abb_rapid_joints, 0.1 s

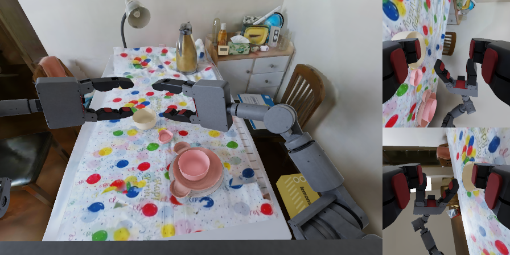R joints 140 -105 64 68 45 -48 -119, 739 114 158, 50 83 -24, -13 -20 -97, 106. L joints -129 -67 88 -70 -87 77 -28, 757 259 154, 48 -84 -25, 13 -21 97, 106. Torso joints 392. Base. Head 0 45. Camera 134 0 604, 70 0 -71, 0 -100 0
T_ROB_R: MoveAbsJ [140.1,-105.3,63.7,68.1,45.3,-48.4,-119.4], vmax, fine, tool0;
T_ROB_R: g_MoveTo 106.0;
T_ROB_L: MoveAbsJ [-128.6,-67.2,88.3,-69.7,-86.5,76.9,-28.1], vmax, fine, tool0;
T_ROB_L: g_MoveTo 106.0;
Set_torso [391.7];
Set_base [0.0,0.0,0.0];
Set_head [0.0,45.0];

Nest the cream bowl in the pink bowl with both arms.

T_ROB_R: MoveAbsJ [144.1,-105.8,57.1,60.7,46.6,-40.6,-116.0], vmax, fine, tool0;
T_ROB_L: MoveAbsJ [-131.5,-67.0,88.3,-63.7,-85.8,75.2,-25.5], vmax, fine, tool0;
Set_base [0.0,0.0,0.1];
Set_head [0.0,44.9];
